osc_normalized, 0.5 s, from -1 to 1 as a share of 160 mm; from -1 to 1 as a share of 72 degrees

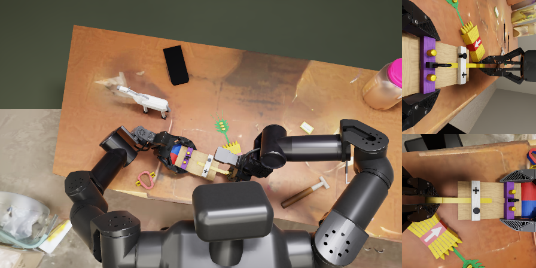R 282 -73 50, 9 23 -97, 94 -35 0, 12. L 338 76 25, -30 -81 -51, -94 35 0, 92. Camera 13 58 1315, 32 -1 -95, -1 -100 1

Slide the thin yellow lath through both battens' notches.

[0.019, 0.042, -0.005, 0.000, 0.000, 0.000, 1.00, 0.000, 0.000, 0.000, 0.000, 0.000, 0.000, 0.00]
